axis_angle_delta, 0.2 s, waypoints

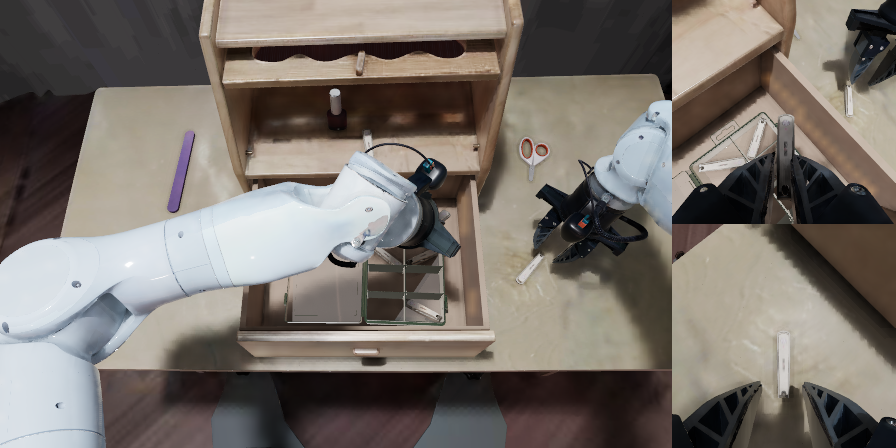R 452 -327 64, -25 23 -94, 67 74 0, 30. L 441 -108 177, 29 -40 -87, -66 -74 13, 13. Camera 150 -9 867, 39 5 -92, 2 -100 -5

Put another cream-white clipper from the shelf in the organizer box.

right position: 0.0 0.0 0.0; gripper: 3.0
left position: -1.5 0.4 -1.8; rotation: 0.20 0.69 -0.69 5.0; gripper: 0.0
